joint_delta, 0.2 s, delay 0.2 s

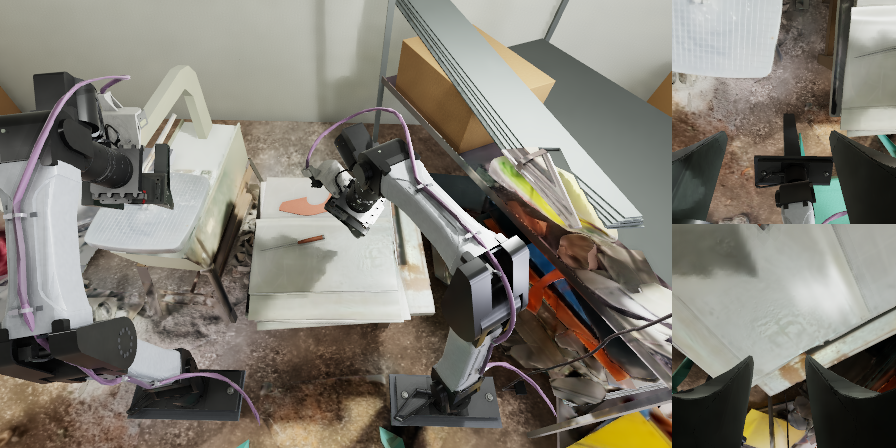R joints 30 104 98 -68 -6 -29, 321 -82 142, 18 24 -95, 86 -51 4, 43. L joints 12 86 111 -88 5 9, 274 317 283, 46 0 -89, 3 -100 1, 87. Camera -91 -28 811, 53 0 -85, 2 -100 1

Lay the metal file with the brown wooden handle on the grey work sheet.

R549600583505467398499
